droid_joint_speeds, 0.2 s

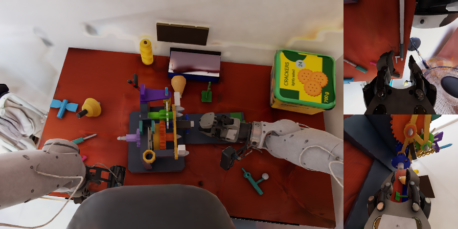R joints 30 -49 -73 -91 -53 32 -57, 433 -118 88, 21 97 -11, 42 2 91, 29. L joints -72 -80 82 -133 -1 -27 -11, 241 222 52, -11 0 -99, -99 4 11, 36. Camera 167 -24 852, 37 0 -93, 0 -100 0

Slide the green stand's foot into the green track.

[0.42, -0.18, -0.24, 0.04, -0.21, -0.31, 0.23, 0.75, 0.00, 0.00, 0.00, 0.00, 0.00, 0.00, 0.00, 0.69]
